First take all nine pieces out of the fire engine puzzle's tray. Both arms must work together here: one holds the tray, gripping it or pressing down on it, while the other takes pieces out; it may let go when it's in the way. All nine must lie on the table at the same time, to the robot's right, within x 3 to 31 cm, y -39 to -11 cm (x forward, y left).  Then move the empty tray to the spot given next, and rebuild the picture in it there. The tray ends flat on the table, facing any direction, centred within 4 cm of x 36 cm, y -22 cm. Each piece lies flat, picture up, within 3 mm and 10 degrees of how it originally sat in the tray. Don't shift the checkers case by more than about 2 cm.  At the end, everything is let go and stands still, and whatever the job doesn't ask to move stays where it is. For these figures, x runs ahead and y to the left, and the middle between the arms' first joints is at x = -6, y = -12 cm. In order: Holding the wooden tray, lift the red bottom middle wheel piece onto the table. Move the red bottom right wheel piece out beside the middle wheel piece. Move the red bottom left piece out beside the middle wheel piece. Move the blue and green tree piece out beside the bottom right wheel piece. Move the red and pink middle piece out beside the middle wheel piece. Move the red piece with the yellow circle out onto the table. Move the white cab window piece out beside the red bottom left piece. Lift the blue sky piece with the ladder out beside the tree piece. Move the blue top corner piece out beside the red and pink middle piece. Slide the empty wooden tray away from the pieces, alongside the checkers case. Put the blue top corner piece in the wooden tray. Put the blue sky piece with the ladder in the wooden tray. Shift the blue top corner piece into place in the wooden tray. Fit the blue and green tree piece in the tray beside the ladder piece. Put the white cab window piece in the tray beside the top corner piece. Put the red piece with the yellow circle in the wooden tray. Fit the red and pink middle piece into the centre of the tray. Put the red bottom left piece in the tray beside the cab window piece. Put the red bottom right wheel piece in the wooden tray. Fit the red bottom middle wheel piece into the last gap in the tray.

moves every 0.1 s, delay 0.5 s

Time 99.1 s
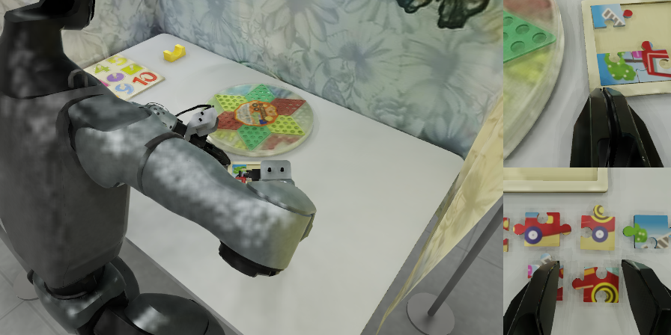C544 R506637362504583556600498496044e503571302 L487643399581558494491502400000e409618384

R487501521 L495507500499499503500
R490500519 L495507500499499503500
R492500516 L495507500499499503500
R494499514 L495507500499499503500
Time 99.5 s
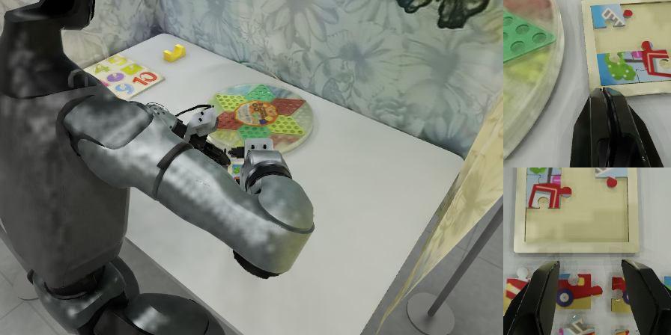C544 R500637374503583555600498498044e505581309 L487643399581558494491502400000e409618384

R496498511 L495507500499499503500
R497499509 L495507500499499503500
R497501509 L495507500499499503500
R497501510 L495507500499499503500
